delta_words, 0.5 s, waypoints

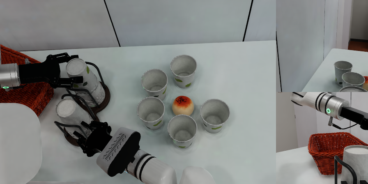R -249 709 294, -79 26 55, 57 0 82, 24. L -259 641 436, 91 34 25, 26 0 -96, 62. Camera 806, -13 87 48, 99 15 0

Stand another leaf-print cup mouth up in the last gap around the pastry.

R left 1 down 1 away 1 tipaway 0 close 24 L right 1 down 1 tipaway 0 close 53
